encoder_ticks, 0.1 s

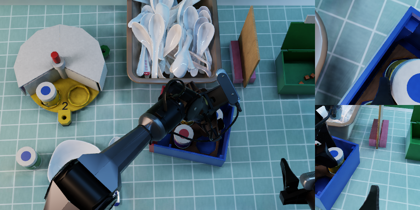R joints 9 33 -16 6 15 -6, 226 -254 191, 87 16 -47, 19 -98 0, 69. L joints -44 127 -104 -13 48 32, 367 -94 66, 16 -38 -91, -92 -38 0, 52. Camera 53 40 1034, 33 0 -94, -1 -100 0
2154,2420,1866,2111,2218,1983,69,1551,3492,868,1902,2590,2407,52

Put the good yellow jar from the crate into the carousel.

2154,2420,1866,2111,2218,1983,70,1551,3495,884,1894,2565,2415,51
